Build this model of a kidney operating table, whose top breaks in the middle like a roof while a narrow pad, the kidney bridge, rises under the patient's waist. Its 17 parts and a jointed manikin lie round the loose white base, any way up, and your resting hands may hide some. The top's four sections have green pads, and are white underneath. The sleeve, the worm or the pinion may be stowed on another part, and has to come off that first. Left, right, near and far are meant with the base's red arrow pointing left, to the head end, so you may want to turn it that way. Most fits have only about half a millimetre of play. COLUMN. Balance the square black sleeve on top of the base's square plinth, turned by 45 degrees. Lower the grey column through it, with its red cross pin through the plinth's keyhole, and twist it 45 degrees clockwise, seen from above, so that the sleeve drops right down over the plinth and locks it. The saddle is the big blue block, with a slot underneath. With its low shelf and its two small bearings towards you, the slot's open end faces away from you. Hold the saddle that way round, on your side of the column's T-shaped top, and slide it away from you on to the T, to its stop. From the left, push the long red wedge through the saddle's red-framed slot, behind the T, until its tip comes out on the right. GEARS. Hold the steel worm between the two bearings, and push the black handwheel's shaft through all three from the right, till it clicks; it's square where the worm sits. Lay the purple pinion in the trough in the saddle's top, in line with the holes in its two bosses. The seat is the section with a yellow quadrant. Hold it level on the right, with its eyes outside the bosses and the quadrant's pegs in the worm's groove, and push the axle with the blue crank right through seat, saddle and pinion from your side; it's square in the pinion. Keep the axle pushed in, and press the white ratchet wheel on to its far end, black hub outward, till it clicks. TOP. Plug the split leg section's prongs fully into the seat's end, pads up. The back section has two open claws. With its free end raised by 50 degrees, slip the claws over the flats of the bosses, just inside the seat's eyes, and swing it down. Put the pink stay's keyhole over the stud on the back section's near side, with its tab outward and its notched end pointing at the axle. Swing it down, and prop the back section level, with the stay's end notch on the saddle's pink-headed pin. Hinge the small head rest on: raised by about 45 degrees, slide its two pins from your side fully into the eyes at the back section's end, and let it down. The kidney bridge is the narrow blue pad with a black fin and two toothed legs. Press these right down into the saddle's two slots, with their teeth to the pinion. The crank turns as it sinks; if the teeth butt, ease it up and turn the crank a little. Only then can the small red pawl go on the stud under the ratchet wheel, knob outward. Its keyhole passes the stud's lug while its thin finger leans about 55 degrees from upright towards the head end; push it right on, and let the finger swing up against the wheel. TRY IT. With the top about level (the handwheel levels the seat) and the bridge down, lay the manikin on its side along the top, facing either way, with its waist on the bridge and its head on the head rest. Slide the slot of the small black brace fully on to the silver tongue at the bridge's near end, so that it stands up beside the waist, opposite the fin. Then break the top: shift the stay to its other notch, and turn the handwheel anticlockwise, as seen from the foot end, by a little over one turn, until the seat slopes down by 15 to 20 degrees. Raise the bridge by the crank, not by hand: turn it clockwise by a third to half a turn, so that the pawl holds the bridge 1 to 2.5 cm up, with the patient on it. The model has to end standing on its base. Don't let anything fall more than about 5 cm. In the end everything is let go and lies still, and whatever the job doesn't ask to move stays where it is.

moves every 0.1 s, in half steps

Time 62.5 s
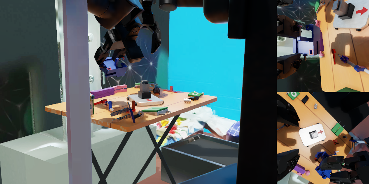C512 R504536605494592461400493499065e592475618 L470542584464563568416510446042e451468475

R502464478514476498500e483458517 L566478514517514514490
R502466481513478497500 L561478516517514511490
R503468480513476497500 L562486512514514511490
R503466477514474498500 L567482515516516515490
R501468480511478499500e481456511 L563486515514514511490
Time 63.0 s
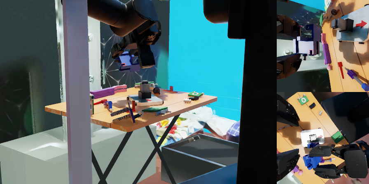C512 R505527600503596471402496478065e589467621 L486536588466548581409506459042e454475478

R499484489506488499500e488458511 L560492512514512511490
L558494514516512513490
R504502501 L560498512514514511490
L533500506508508506490
Re498476506 L523502506506504505490
